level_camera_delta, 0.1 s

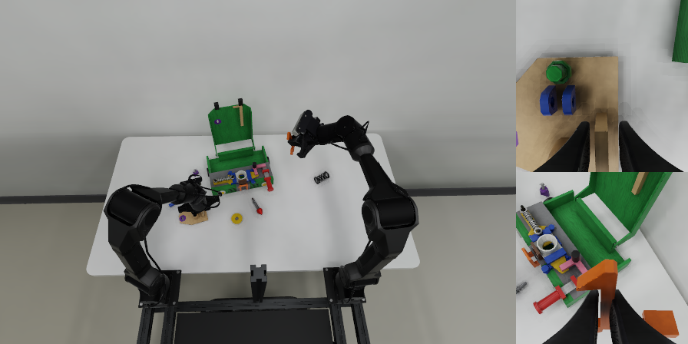R 120 722 539, -61 71 36, 41 -11 91, 7. L -209 962 394, -6 99 15, 95 1 30, 18. Camera 991, 1 87 50, 100 -1 0

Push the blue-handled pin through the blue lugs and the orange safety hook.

R500500500500500500493 L501496502501500499499
